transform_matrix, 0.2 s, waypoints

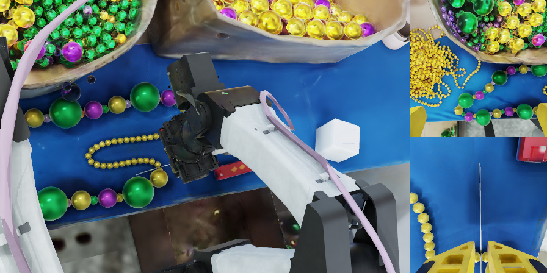R 205 -163 34, 1 -14 -99, -99 -14 1, 11. L 271 195 306, 45 0 -90, 1 -100 1, 94. Camera 24 202 865, 22 -44 -87, -25 -89 39
right matrix: 0.138 -0.990 0.014 0.205 -0.981 -0.139 -0.137 -0.163 0.138 0.005 -0.990 0.034; gripper: 0.011
left matrix: 0.895 0.015 0.446 0.271 0.019 -1.000 -0.005 0.195 0.446 0.013 -0.895 0.306; gripper: 0.094

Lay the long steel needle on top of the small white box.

right matrix: 0.125 -0.992 0.014 0.205 -0.977 -0.126 -0.172 -0.164 0.172 0.008 -0.985 0.028; gripper: 0.010
left matrix: 0.895 0.015 0.447 0.271 0.019 -1.000 -0.005 0.195 0.446 0.013 -0.895 0.306
